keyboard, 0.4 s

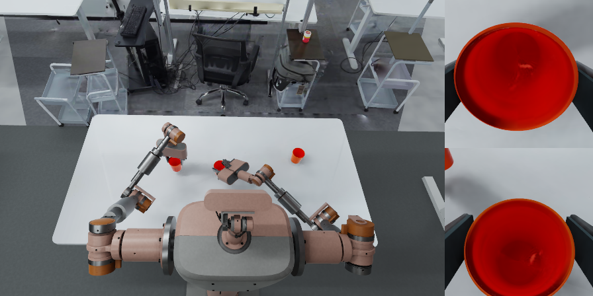R 13 1268 705, -57 58 59, 72 0 69, 68. L -222 1257 724, 0 100 0, 98 0 -21, 68. Camera 1364, 2 84 54, 100 -2 0

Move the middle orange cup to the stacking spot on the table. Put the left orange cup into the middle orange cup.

R> a1 f18 s23 x2 L> x5
